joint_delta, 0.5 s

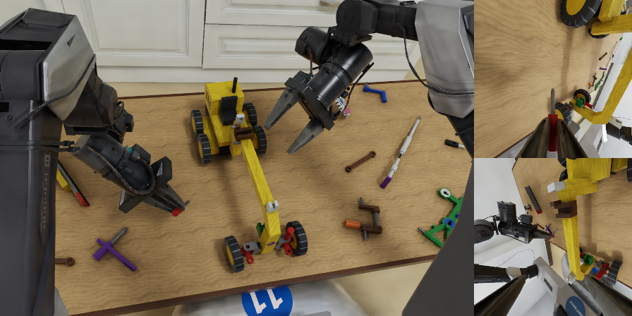R joints 26 139 -133 77 49 14, 331 -31 495, -48 72 -50, -14 -63 -77, 76. L joints -10 126 -70 29 -43 -5, 280 156 380, -32 -67 -67, 14 -73 67, 11. Camera -39 181 992, 54 -20 -81, -19 -97 12

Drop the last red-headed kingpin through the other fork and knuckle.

R500500500500500500501 L420498480526474247489
